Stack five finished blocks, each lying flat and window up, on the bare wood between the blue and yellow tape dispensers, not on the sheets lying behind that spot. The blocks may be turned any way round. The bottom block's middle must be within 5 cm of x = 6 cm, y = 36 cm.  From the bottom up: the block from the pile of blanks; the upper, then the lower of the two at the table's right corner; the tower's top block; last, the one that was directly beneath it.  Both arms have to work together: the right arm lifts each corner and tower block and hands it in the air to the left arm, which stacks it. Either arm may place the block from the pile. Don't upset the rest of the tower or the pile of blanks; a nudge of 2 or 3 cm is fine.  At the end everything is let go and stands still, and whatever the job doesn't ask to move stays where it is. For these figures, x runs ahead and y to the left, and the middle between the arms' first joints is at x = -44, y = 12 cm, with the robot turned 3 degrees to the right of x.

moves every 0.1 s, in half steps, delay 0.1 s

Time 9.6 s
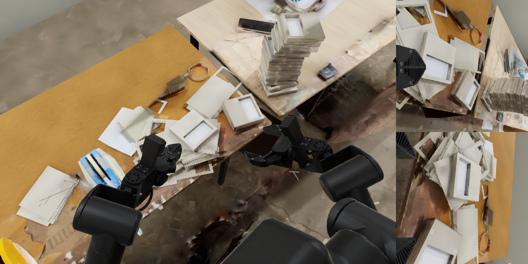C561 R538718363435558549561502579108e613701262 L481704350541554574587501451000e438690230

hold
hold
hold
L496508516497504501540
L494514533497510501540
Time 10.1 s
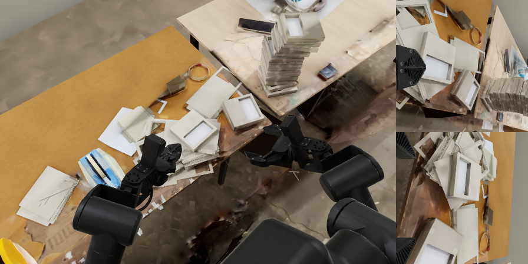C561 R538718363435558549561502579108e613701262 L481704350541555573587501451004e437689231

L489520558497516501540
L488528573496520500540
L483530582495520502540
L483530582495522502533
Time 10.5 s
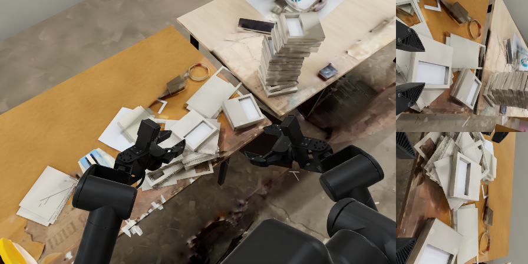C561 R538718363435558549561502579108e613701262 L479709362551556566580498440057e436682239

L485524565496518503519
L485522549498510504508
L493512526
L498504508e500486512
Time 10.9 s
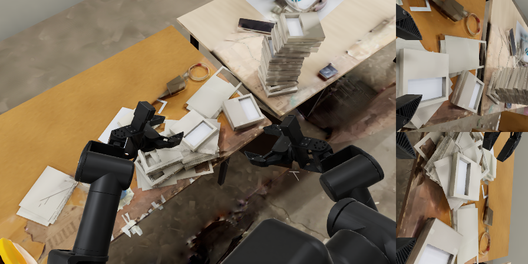C561 R538718363435558549561502579108e613701262 L477713374557557559573498431083e440673252

Le495490504
L496502500
L496502500
hold
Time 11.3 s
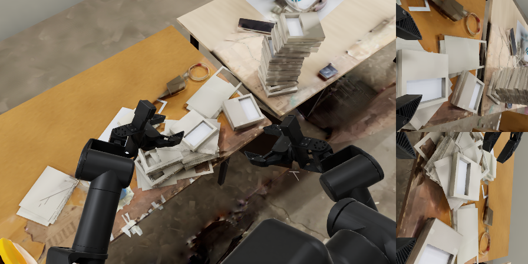C561 R538718363435558549561502579108e613701262 L477713374557558558572498431083e440672253

hold
L506518510
L515534519
L531552526498502499500
L537564532
Re516490504 L532556524
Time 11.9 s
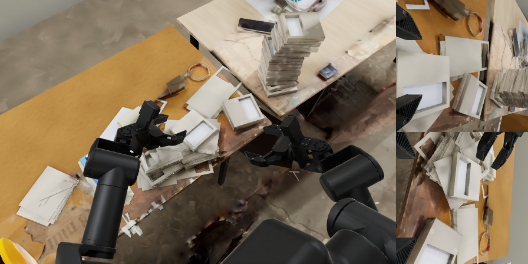C561 R538718363435558549561502579108e613701262 L480721379557558559572498431083e445672257

Re519488506 L524544515
R504502500 L510520507497500501460
L493512501496502507460
L501500503499500502460
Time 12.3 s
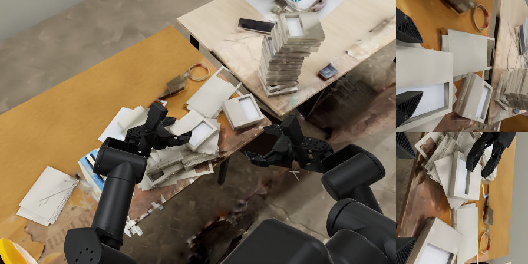C561 R538718363435558549561502579108e615700263 L484728382558558558572496431067e450668262

L500502500501500503460
L503502499502500501460e504508497
L501502498500500500460e504510497
hold
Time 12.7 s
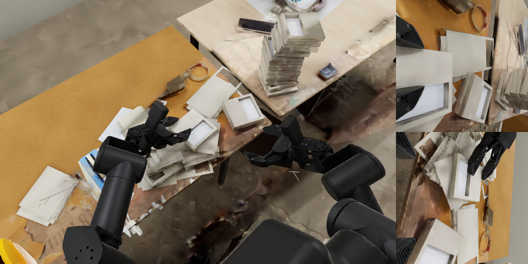C561 R538718363435558549561502579108e616700263 L484727382557558558572498431059e449667262

hold
L502484501
L502464501
L490430490503498499490
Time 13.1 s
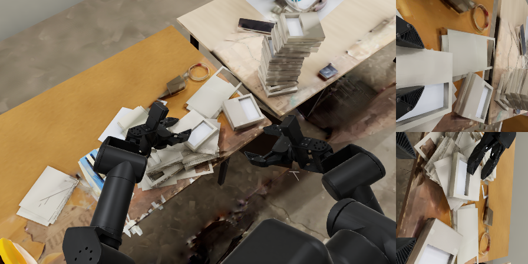C561 R538718363435558549561502579108e616700263 L484727381557559557572496431059e448667261

L477404483505494498490
Re515490506 L451408455509486500490
Re517488507 L439420433512478500490
R504502502 L424448413507472499490
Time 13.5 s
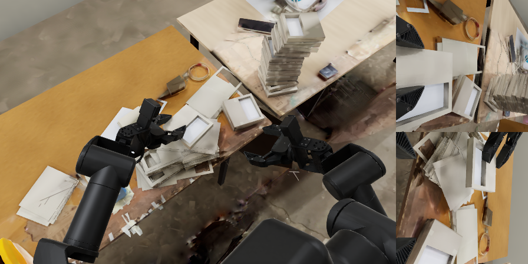C561 R537718363435558549561503579108e617699263 L479713377554557562577498436059e437665254

L429460409504472500490
L425470407504470500490
L423476408504466500490
Re517488507 L421482407503466499490e481534388
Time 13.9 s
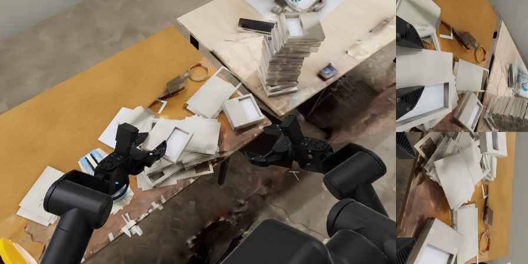C561 R538718363435558549561502579108e618698264 L461706356536556575590499457059e422670228

Re519488506 L421480407504466502490e489530390
R505500503 L416482407504464502490
R500500500 L417484405502464501490
L415484406502464501490
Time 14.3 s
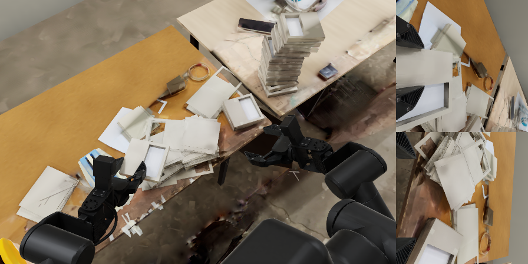C561 R538718363435558549561502579108e619697264 L447705338518556581598499479059e419674208

L416482407504466502490
R508500514500508500460 L415484406503466504490
R516500529503516499460e494506506 L416486404503464504490e511458392
R526500548504526502460e477516508 L416486404503464504490e513442396
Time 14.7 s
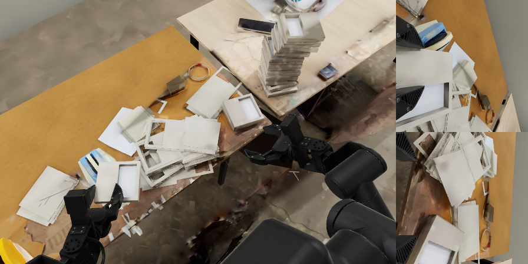C561 R539718365437558552565502576094e618698265 L428703316494556583600499508059e419666183

R536502563502534501460 L418490403501466503490
R540500574503540504467 L419506406500466504490
R537494582505544503477 L422522410498466504490
R534500575504542502489 L437562423497472501490
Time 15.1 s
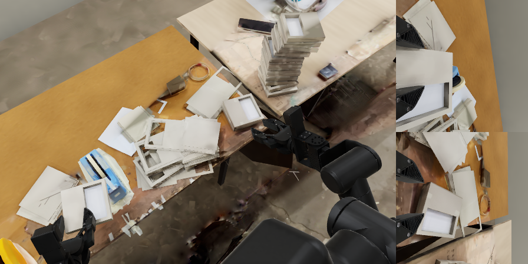C561 R548719379454557568583499556044e610704267 L410702297471554579594499535059e421650165

R525496571504536505500e450522534 L447588439496476503490
R519498553503526504500e475510530 L466608461497482501490
R517500539502520501500 L480604487502488501490
R507498520502510501500 L490584497501492498490
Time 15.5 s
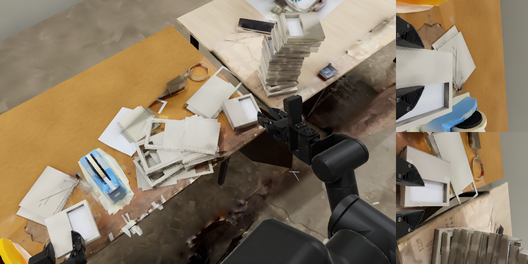C561 R555719392472555579594499534038e600708273 L400721286458555572587501550059e422647163

R495500504 L491560500
R496500500e519494503 L492520507
Re519494503 L497500505e508518498
R504502500 L498488508e505510498
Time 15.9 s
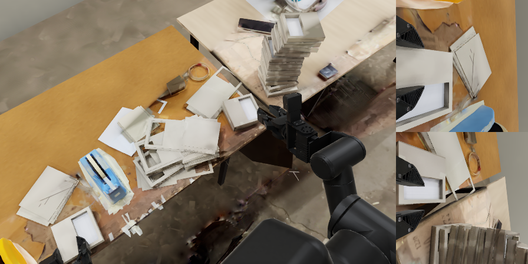C561 R555719393473554580595500532038e599708274 L399733284457557570585499553059e425659163

L498486508
L498486508
L498486508
L497490505
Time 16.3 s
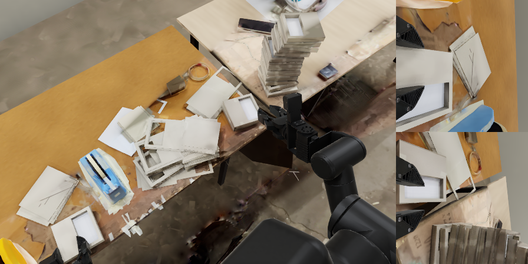C561 R555719393473555579595500532038e600708274 L399733285457556570585500553059e425660162

L498494504
hold
hold
hold
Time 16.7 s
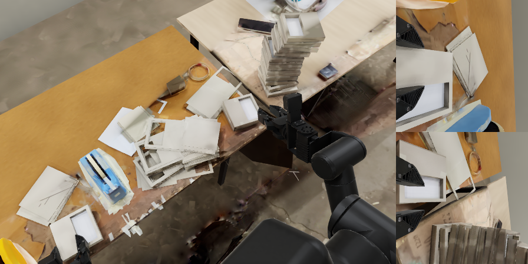C561 R555719393473555579595500532038e600708274 L399731285456555571585500552059e426660162

hold
R494518511 L501514498
R491534520 L501526498
R485556528 L501534494498500499490
R483566536e520490518 L500530496498502499490
R483558527e519490519 L500518496498502499525
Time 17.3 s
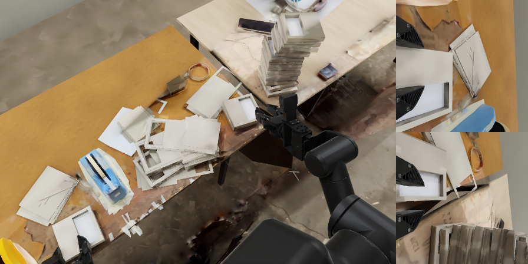C561 R554726399474554580595500531038e601707275 L399735285457555572586500551059e427663162

R489544517 L499508497498500499525
R492522507498498499462 L498502499498500499522
R493508501500498500462 L498502499500500500509
R496500500500500500473
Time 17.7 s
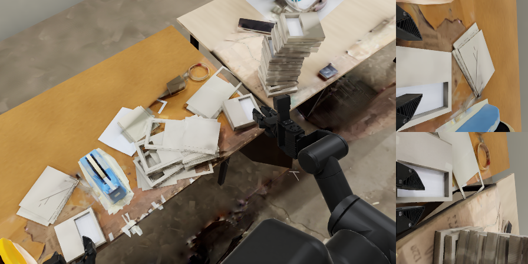C561 R553733402474555580595500532017e603706278 L399737285458556571586500551082e427664162

R496502498500500500492
R496502498500500500492 L499502497
R496502498500500500492
R496502498 L506478489
L511454479
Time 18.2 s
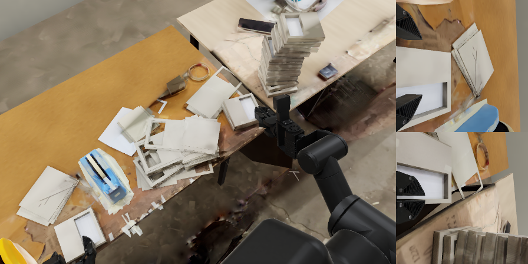C561 R553733402474554580595499531008e603706278 L399736285458556571586500551083e426661162

R500482500e512494511 L525418479499506502500
R504462500e515492519 L541400479499512502500
R509420505503494499492 L564408516499530502500
R507386508504492500492 L583436545497546501500
